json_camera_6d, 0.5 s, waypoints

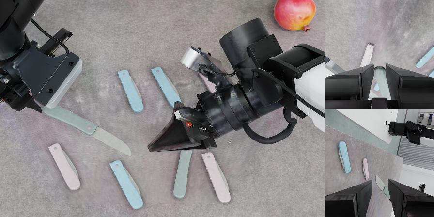R -4 52 609, -83 45 33, -43 -16 -89, 24. L -183 -11 655, 10 50 86, 62 -71 34, 18. Camera 723, 2 -41 -91
{"right": {"position": [-0.004, 0.052, 0.609], "rotation": [0.350, 0.879, -0.325, -0.434, -0.155, -0.887], "gripper": 0.024}, "left": {"position": [-0.183, -0.011, 0.655], "rotation": [-0.780, -0.496, 0.381, 0.617, -0.710, 0.339], "gripper": 0.018}}

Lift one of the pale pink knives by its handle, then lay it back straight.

{"right": {"position": [0.096, 0.033, 0.637], "rotation": [0.275, 0.955, -0.108, -0.820, 0.174, -0.545], "gripper": 0.026}, "left": {"position": [-0.171, -0.020, 0.693], "rotation": [-0.987, 0.044, 0.154, 0.024, -0.909, 0.416], "gripper": 0.000}}
